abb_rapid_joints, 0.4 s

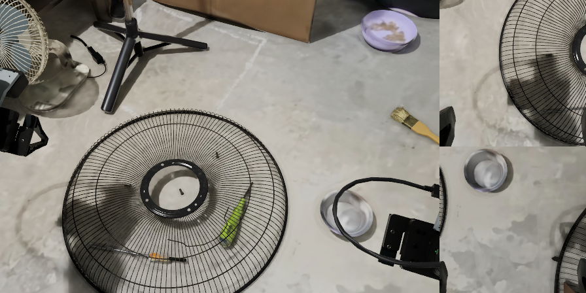R joints -13 77 98 -85 -6 -11, 274 -357 300, 45 0 -89, -2 -100 -1, 98. L joints 9 78 95 -80 7 7, 289 334 292, 47 -5 -88, -1 -100 5, 96. Camera -26 -137 879, 55 17 -82, 29 -96 0
T_ROB_R: MoveAbsJ [-13.4,77.4,98.4,-84.8,-5.9,-10.7], vmax, fine, tool0;
T_ROB_R: g_MoveTo 98.2;
T_ROB_L: MoveAbsJ [9.2,77.7,95.4,-80.3,7.1,7.3], vmax, fine, tool0;
T_ROB_L: g_MoveTo 95.7;

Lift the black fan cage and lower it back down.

T_ROB_L: MoveAbsJ [-5.8,79.2,81.1,-61.2,10.3,-25.8], vmax, fine, tool0;
T_ROB_L: g_MoveTo 78.9;
